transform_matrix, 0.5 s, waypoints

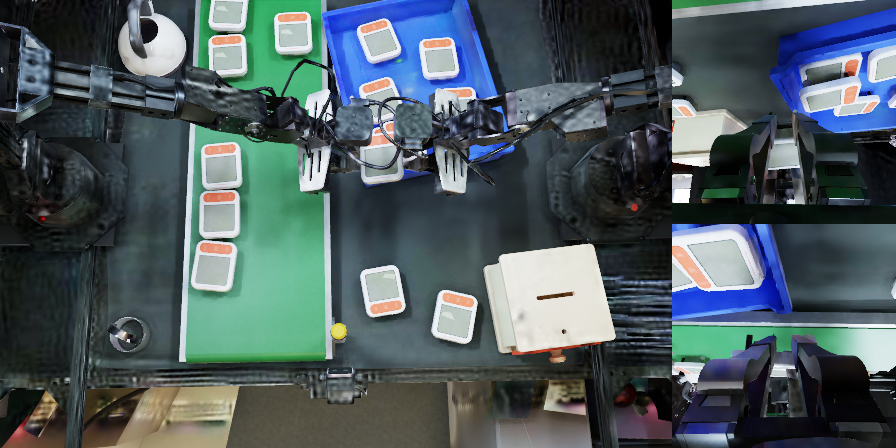R 9 -110 143, 2 58 -82, -100 1 -2, 11. L 16 -30 123, -3 -66 -75, 100 -8 3, 10. Camera -304 11 989, 24 -1 -97, -2 -100 0
right matrix: 0.007 -1.000 0.022 0.009 -0.817 0.007 0.577 -0.110 -0.577 -0.022 -0.816 0.143; gripper: 0.011
left matrix: 0.077 0.997 -0.033 0.016 0.748 -0.079 -0.659 -0.030 -0.659 0.026 -0.752 0.123; gripper: 0.010

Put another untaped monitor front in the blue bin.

right matrix: -0.076 -0.996 0.052 0.109 -0.882 0.091 0.462 -0.210 -0.465 -0.011 -0.885 0.126
left matrix: 0.074 0.993 -0.092 0.108 0.647 -0.118 -0.753 -0.142 -0.759 -0.004 -0.652 0.137
